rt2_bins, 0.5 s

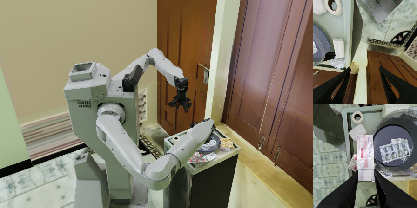R 499 -128 99, -18 32 -93, 87 50 0, 39. L 417 194 127, 5 4 -100, -69 72 -1, 73. Base. Head -6 47. Camera 308 -1475 1309, -3 82 -56, 100 4 0

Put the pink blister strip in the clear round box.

0 166 162 128 114 121 129 158 128 128 128 128 128 128 51 128 128 128 128 128
